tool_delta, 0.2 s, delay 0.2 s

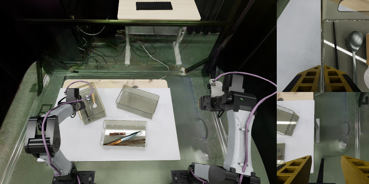R 344 640 385, -2 87 49, 100 1 2, 46. L -372 895 514, -26 81 52, 89 0 45, 3. Camera 959, 2 82 57, 100 -3 0

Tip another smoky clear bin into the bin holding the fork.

R500500500500500500501 L524499464500501500497
